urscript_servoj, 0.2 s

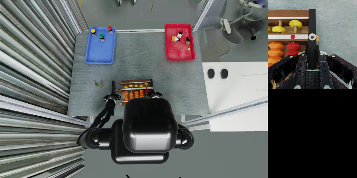R joints -2 -12 40 -107 79 39 57, 357 -115 38, 65 5 -76, 6 -100 -1, 19. L joints 4 22 -33 -111 -72 40 -52, 338 204 38, 64 4 -77, -6 100 1, 19. Camera 8 14 1247, 30 2 -96, 1 -100 -2
servoj([-0.0322, -0.2140, 0.7029, -1.8653, 1.3820, 0.6865, 0.9868]) # right
rq_move(200) # right
servoj([0.0628, 0.3825, -0.5821, -1.9301, -1.2593, 0.6925, -0.9000]) # left
rq_move(200) # left

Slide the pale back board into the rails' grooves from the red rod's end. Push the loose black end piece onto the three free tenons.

servoj([-0.0317, -0.2136, 0.7020, -1.8654, 1.3822, 0.6855, 0.9868]) # right
rq_move(255) # right
servoj([0.0590, 0.3750, -0.5897, -1.9286, -1.2705, 0.6989, -0.9054]) # left
rq_move(255) # left
